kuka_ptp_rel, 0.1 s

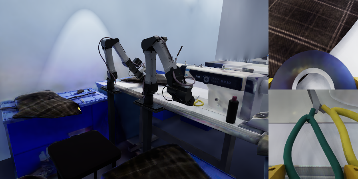R joints -92 87 33 -41 -55 -94, 132 -422 58, 83 1 -56, 1 -100 0, 59. L joints -9 80 25 12 4 3, 336 168 51, 71 -17 -68, -23 -97 0, 73. Camera -728 -972 410, 61 74 -28, 77 -63 1

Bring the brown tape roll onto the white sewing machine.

R: GRIP(36.4)
L: PTP_REL {A1 -6.55, A2 0.47, A3 0.29, A4 0.22, A5 -2.93, A6 -2.13}
L: GRIP(58.2)
